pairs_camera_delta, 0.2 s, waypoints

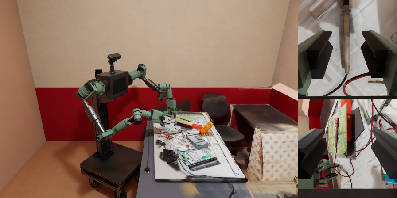R 167 174 1606, 78 25 58, -25 97 -8, 50. L 238 161 1926, 18 85 50, 76 20 -62, 33. Base. Head 0 40. Camera 874, 0 -94 -34

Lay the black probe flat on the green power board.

R: position x=+0 y=+0 z=+0 rotation rx=+0.1 ry=+0.2 rz=+0.6 grip=+2 | L: position x=-1 y=+3 z=+3 rotation rx=+0.3 ry=-0.2 rz=+0.3 grip=+1 | base forward=+0 left=+0 turn_left=+0.0
